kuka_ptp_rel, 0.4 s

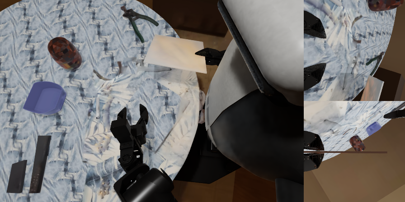R joints 72 -2 -10 -100 65 -39 -57, 81 -273 109, 100 -8 -1, -4 -56 83, 4. L joints -3 38 -34 -123 20 42 -34, 318 -32 81, 15 -83 -53, -94 -28 17, 55. Camera 227 126 784, 3 -26 -96, -99 -10 0

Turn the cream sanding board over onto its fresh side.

R: PTP_REL {A1 -7.83, A2 -6.73, A3 3.88, A4 13.72, A5 24.43, A6 21.17, A7 -13.49}
R: GRIP(0.0)
L: GRIP(55.0)
